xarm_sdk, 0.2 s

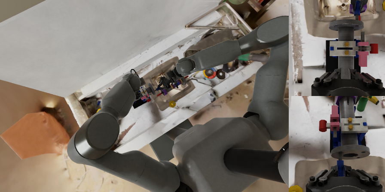R 404 -28 143, 2 44 -90, 100 -6 0, 16. L 445 132 180, 0 -9 -100, -100 5 0, 20. Camera 264 182 1069, 16 -9 -98, -52 -85 0
right.set_servo_cartesian([403.6, -27.9, 143.1, -179.8, -26.0, 86.6])
right.set_gripper_position(153)
left.set_servo_cartesian([445.2, 131.6, 180.0, -180.0, -5.1, -92.8])
left.set_gripper_position(190)

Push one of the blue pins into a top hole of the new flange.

right.set_servo_cartesian([404.3, -21.8, 143.5, -179.8, -26.0, 86.6])
right.set_gripper_position(128)
left.set_servo_cartesian([445.2, 131.4, 180.1, -179.9, -5.1, -92.8])
left.set_gripper_position(192)
